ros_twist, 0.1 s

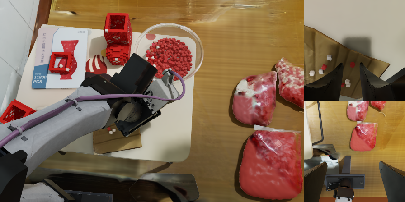R 273 -273 323, 47 0 -88, 1 -100 1, 87. L 219 95 20, 14 -20 -97, -82 -58 0, 27. Camera 50 -4 737, 30 7 -95, 8 -100 -4

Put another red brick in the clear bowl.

right_twist: {linear: {x: 0.000, y: 0.000, z: 0.000}, angular: {x: 0.00, y: 0.00, z: 0.00}}
right_gripper: {position: 0.087}
left_twist: {linear: {x: 0.000, y: 0.000, z: 0.000}, angular: {x: 0.00, y: 0.00, z: 0.00}}
left_gripper: {position: 0.027}
